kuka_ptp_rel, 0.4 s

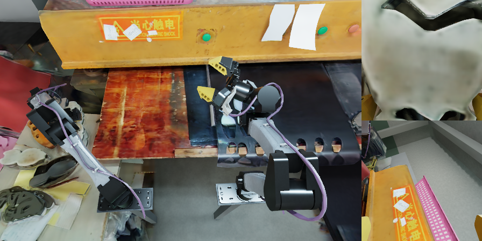R joints -1 69 35 68 -65 -43, 282 -86 491, 36 90 24, 14 -30 94, 93. L joints 41 149 120 -51 6 29, 407 567 82, 19 3 -98, 21 -98 1, 86. Camera -154 4 970, 51 -1 -86, -5 -100 -2

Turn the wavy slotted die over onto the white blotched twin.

L: PTP_REL {A1 0.12, A2 0.59, A3 -0.87, A4 1.59, A5 0.18, A6 0.06}
L: GRIP(45.0)
